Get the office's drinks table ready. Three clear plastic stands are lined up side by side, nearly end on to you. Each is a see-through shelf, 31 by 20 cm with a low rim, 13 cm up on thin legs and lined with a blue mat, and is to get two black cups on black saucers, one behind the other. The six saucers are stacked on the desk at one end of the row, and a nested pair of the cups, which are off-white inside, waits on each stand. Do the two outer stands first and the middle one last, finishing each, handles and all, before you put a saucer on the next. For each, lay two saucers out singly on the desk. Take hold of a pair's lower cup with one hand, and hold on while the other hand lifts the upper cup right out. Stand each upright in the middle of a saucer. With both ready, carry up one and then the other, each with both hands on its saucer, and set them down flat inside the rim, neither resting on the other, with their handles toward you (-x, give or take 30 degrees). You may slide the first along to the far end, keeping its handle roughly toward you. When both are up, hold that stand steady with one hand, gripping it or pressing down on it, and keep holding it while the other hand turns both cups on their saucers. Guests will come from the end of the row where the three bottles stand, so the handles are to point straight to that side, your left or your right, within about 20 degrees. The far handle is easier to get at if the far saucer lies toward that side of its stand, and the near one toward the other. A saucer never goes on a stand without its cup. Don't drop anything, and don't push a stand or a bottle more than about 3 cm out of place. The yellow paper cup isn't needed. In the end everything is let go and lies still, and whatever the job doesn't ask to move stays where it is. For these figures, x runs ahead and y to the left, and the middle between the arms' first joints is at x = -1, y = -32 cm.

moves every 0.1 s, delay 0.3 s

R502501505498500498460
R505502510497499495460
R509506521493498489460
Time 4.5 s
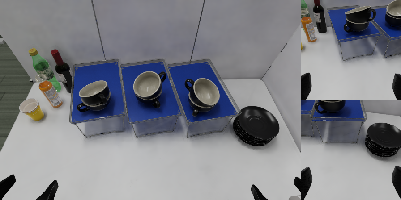C552 R573624282494549587599492511102 L430617283513543589599497487101

R513508531491498484460
R515512538489498480460
R515514541489498479475
R512517541489497478491
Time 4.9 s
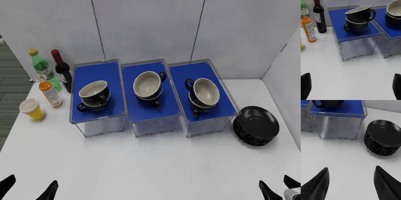C552 R574626285496555583598486514048 L430617283513543589599497487101

R511518541490497477500
R510519541490497477500
R510519541491498477500
R509519540490497477500
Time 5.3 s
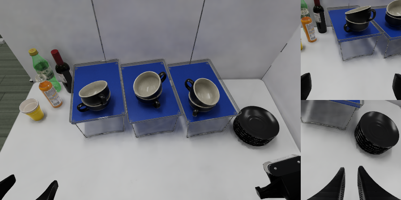C552 R578633299509568573591465522015 L430617283513543589599497487101

R507517541491497478500
R504508531496497485500
R504509531496497486500
R505513534494496484500
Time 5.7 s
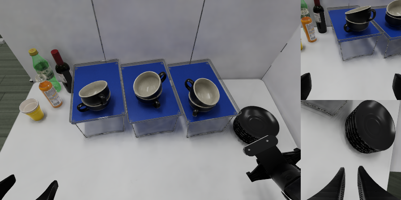C552 R582642310527574562579446530015 L430617283513543589599497487101

R504510530496497487500
R504511529496497487500
R504511528496497487500
R504512528496497487500
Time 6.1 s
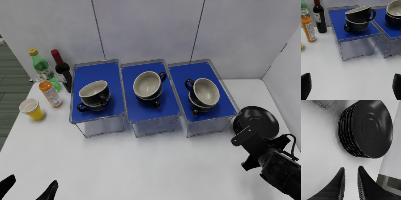C552 R584648319538574556568437538015 L430617283513543589599497487101

R503508522498498490500
R504506518498499491500
R505504515499500492500
R505504514499500492500
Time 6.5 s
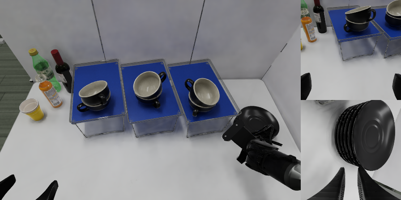C552 R585653325543573553559433544015 L430617283513543589599497487101

R505502513499500493500
R504501512500500494500
R504501511500500494500
R504501510500500494500
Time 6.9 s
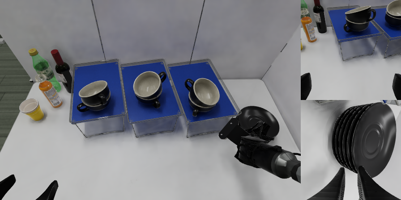C552 R586656329548571551554430547015 L430617283513543589599497487101

R504500509500500495500
R503499509500500495500
R503498507501500496500
R503497506501501497500
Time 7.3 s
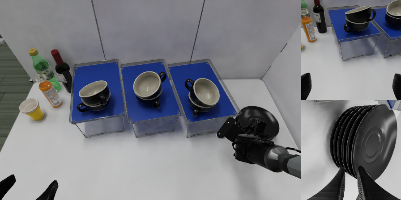C552 R586658331551570550550429549015 L430617283513543589599497487101

R502496505
R502496504
R502496503
R502497503
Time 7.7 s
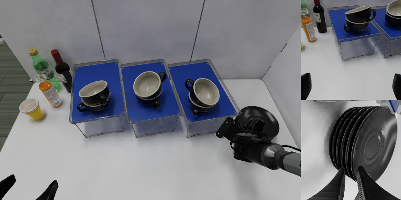C552 R587659332552569550549428550015 L430617283513543589599497487101

R502497503
R501498502
R500498502
hold
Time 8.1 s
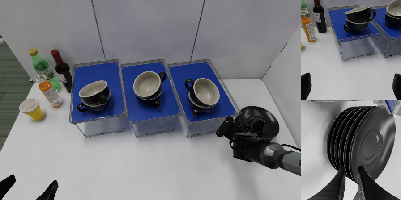C552 R587658333553569550548427549015 L430617283513543589599497487101

hold
hold
hold
R501503502
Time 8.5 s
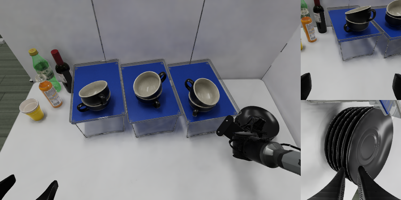C552 R587658333553568550548427548015 L430617283513543589599497487101

R502506503
R504510507501499500500
R506513509
R507514509
R506513507
R503509504
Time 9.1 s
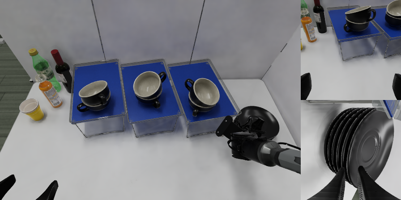C552 R588660335554567551546426548015 L430617283513543589599497487101

R501505502
R500503501
R500502500
R500502500
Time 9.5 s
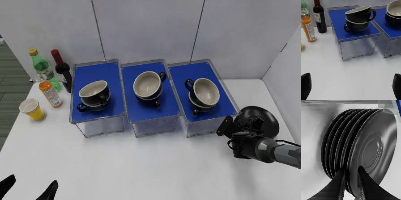C552 R590662337554567552546425548015 L430617283513543589599497487101

R500502500
R500502500500500502486
R500501500500500501486
R501501500500500501495
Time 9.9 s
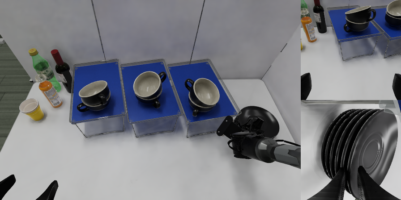C552 R590663337554567551546426548015 L430617283513543589599497487101

R499501500499499500495
R499501500499499500495
R497494499502499497496
R496487498505499494496
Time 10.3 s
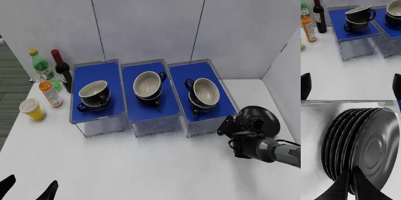C552 R590663337553567551548426547006 L430617283513543589599497487101

R496477495510499490496
R496468494514500486496
R498471495513501488496
R501478497509501491497
R505482499507502494497
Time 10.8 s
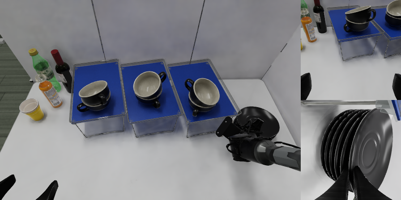C552 R588660336557561556542421544005 L430617283513543589599497487101

R506485499505502495497
R507486499505503496497
R507487499505503496497
R507487499505503496497
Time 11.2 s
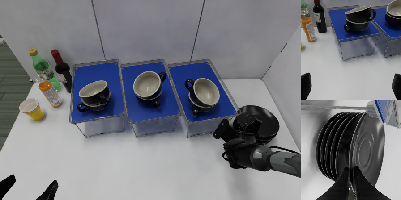C552 R587657335558556559538417541005 L430617283513543589599497487101

R506489499504502497497
R503493500502501498497
R501497500
hold
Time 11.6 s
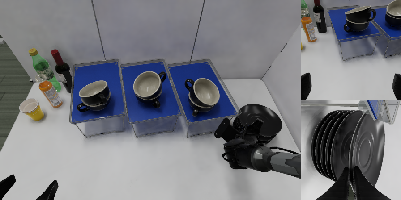C552 R588655335560553559537415538005 L430617283513543589599497487101

hold
hold
R500497493501499501497
R501493486502498502497
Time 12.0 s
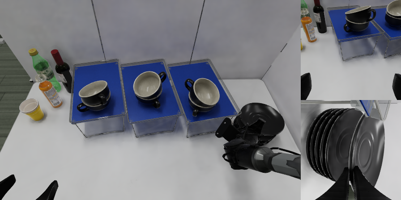C552 R589654335561552560536414537005 L430617283513543589599497487101

R501490473503496503497
R499489465504495505497
R498489462505494506497
R492488462505492508497
R487489462504491509497
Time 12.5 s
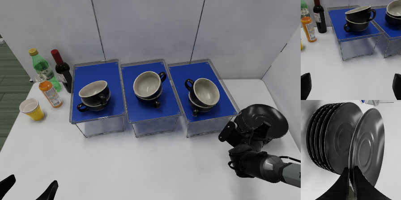C552 R589651329559550563536414535004 L430617283513543589599497487101

R482489462503490509497
R487494473501493506497
R482498477498491506497
R473501478496487506497
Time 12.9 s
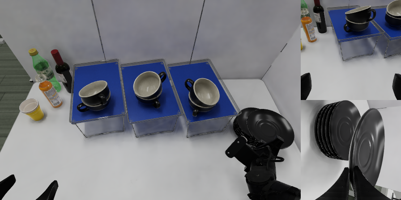C552 R586645317549549572539414532004 L430617283513543589599497487101

R469503479496485506497
R465507482494485504497
R461510485494485503497
R461510487494485503497
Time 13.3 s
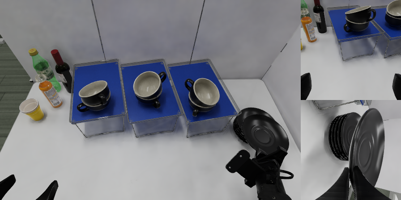C552 R578642308533552578541417538005 L430617283513543589599497487101

R458511488495485503497
R457513487495487502497
R455514487495488501497
R465511490496491501497
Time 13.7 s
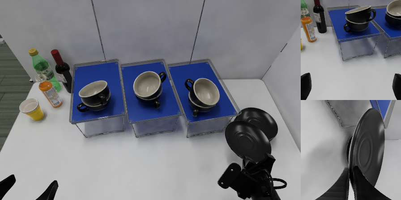C552 R568644303520556580537420547005 L430617283513543589599497487101

R465512490497493500497
R461514489498493499497
R455517486498492498497
R464514489498494499497
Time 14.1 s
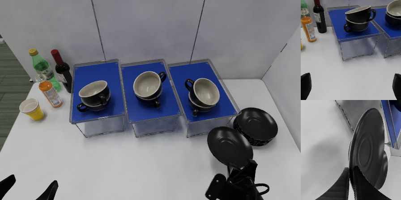C552 R557648300511559580530421554005 L430617283513543589599497487101

R464515490498494499497
R461517490498494498497
R455519489498493497497
R463515491498493498497
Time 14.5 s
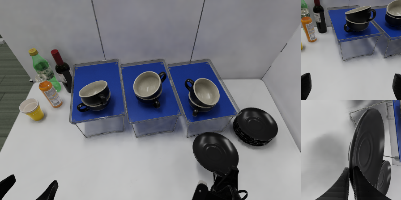C552 R546652296508559580523421556005 L430617283513543589599497487101

R464517497498493497497
R463519503498493496497
R457522506498492495497
R467518505498494497497
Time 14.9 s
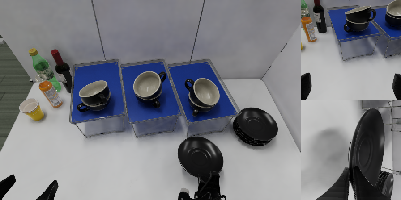C552 R535656294505559580516420558005 L430617283513543589599497487101

R469518510498495497497
R470520516498495496497
R467522521498495495497
R470524519498495495497
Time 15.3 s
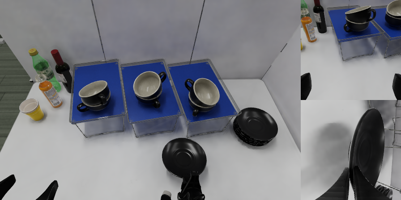C552 R524661296502559580508420559005 L430617283513543589599497487101

R475526516499496496497
R485529510499498497497
R492531505
R497526502
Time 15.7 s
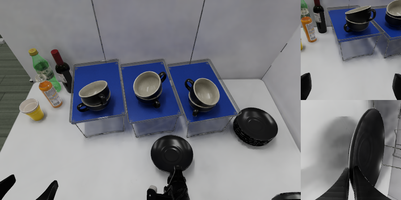C552 R514668302501559580500420559005 L430617283513543589599497487101

R498522501
R499514501
R500511500497501500497
R501510499496501499497
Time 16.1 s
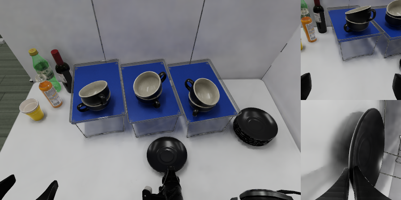C552 R512674303501559581498419559005 L430617283513543589599497487101

R502510498496501499497
R502510498496501499514
R502511498496501499511
R502510498496500499507
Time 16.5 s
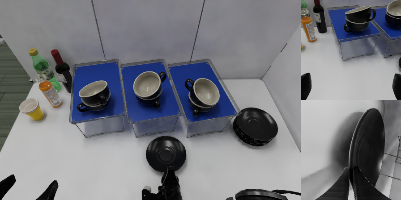C552 R511675304500558582499418558005 L430617283513543589599497487101

R501506498
R501503499
R501502499
R501497494
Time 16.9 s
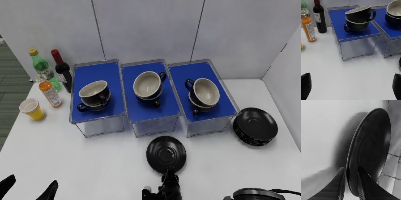C552 R512677304501560580499420560015 L430617283513543589599497487101

R501492489
R501485483
R501480479
R502483485
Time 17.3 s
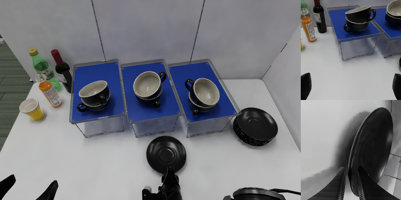C552 R512677303501561579499421561015 L430617283513543589599497487101

R504488492
R504493498
R503495499
R503495500
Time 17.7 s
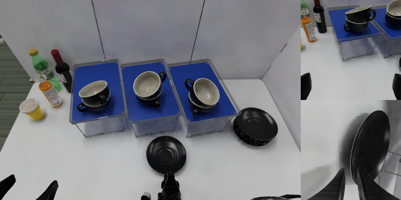C552 R511673298500562579499421562015 L430617283513543589599497487101

R503495500
R503496500
R502498500
hold
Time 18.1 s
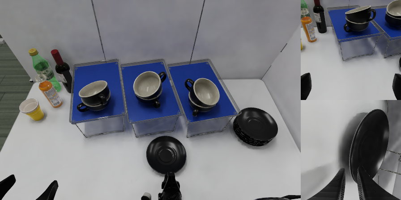C552 R511672297501561579499421561015 L430617283513543589599497487101

hold
hold
R508497502500502500500
R514494505500504500500
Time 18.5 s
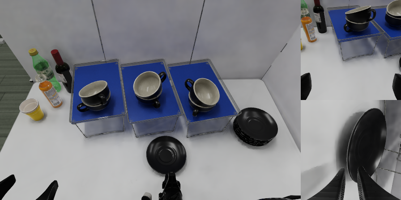C552 R512671297501561580499420561015 L430617283513543589599497487101

R526490510499508501500
R534488515499511501500
R539487517499512500500
R540489519498513500500
R541491520498513500500
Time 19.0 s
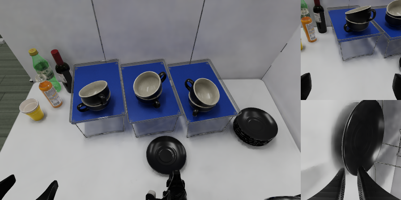C552 R517669299504561579502421561015 L430617283513543589599497487101

R541493522498513500500
R530496516498509500500
R529498516498509501500
R531499517498510501500
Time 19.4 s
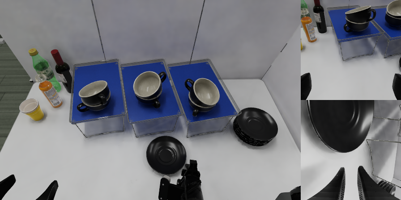C552 R532665306516562577512422561015 L430617283513543589599497487101

R536499520497511501500
R526499515498508501500
R525499516498507501500
R528499518498508502500
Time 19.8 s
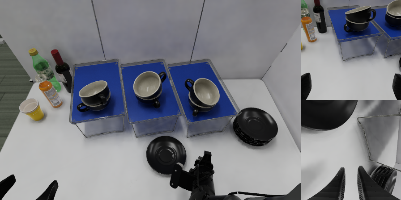C552 R543663311527563573520422560015 L430617283513543589599497487101

R534499521498510501500
R525500516498507501500
R525499516498506501500
R528499518499507502500
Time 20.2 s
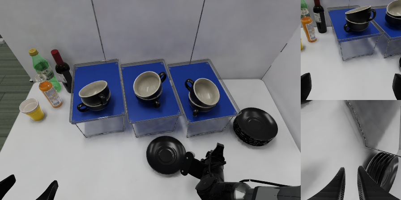C552 R554662317535564568528423558015 L430617283513543589599497487101

R533498521499509502500
R524498517499507502500
R523497519499507502500
R525497521500507503500
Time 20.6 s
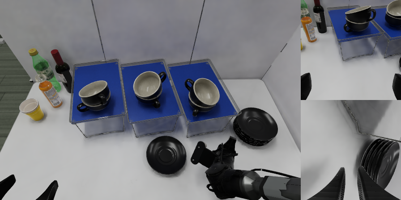C552 R565662321543565563534424556015 L430617283513543589599497487101

R527496521500507503500
R524497520501506503500
R512498515501503502500
R509498514501502502500
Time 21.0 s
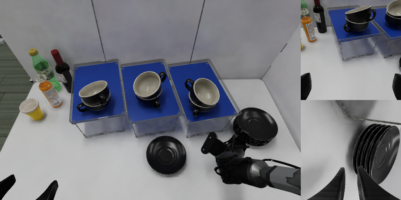C552 R574662325548566557539425554015 L430617283513543589599497487101

R508499513500502502500
R509500513
R508501512500501501500
R506501511500501502500
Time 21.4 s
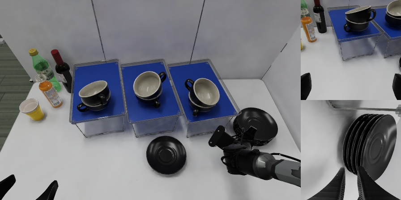C552 R580661328551567554543425551015 L430617283513543589599497487101

R505501511500501502500
R505500511
R503501510500500502500
R502501510
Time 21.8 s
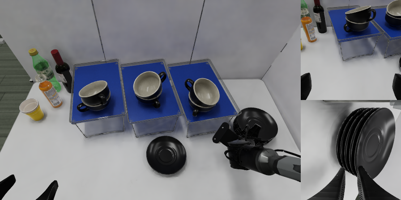C552 R585660330553567552545426549015 L430617283513543589599497487101

R501501510501500501500
R500501509
R498501508
R498500507
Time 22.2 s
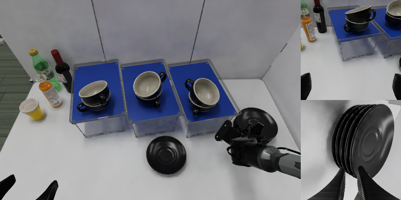C552 R586660331554567551546426549015 L430617283513543589599497487101

R498500507
R498500507
R498500506
R498501504
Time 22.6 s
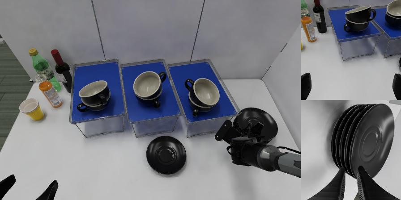C552 R587660331554567551546426549015 L430617283513543589599497487101

R498501502
hold
hold
hold
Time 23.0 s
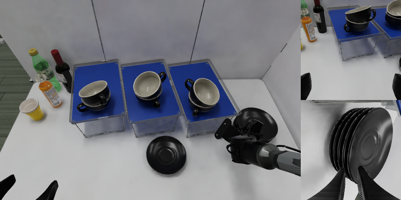C552 R586660333553567552547426548015 L430617283513543589599497487101

R502503502
R504505504
R507509507
R508512510
R508512510
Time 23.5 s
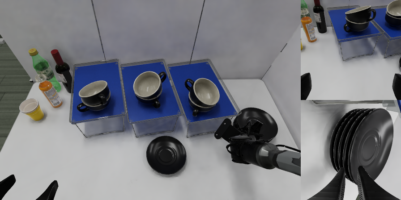C552 R586661333553567552547426548015 L430617283513543589599497487101

R507510508
R504505505
R502502502
hold
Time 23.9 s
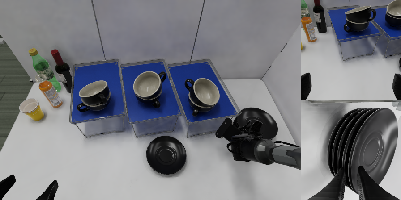C552 R589665336553567551547426549015 L430617283513543589599497487101

hold
hold
hold
R500500500499500500486
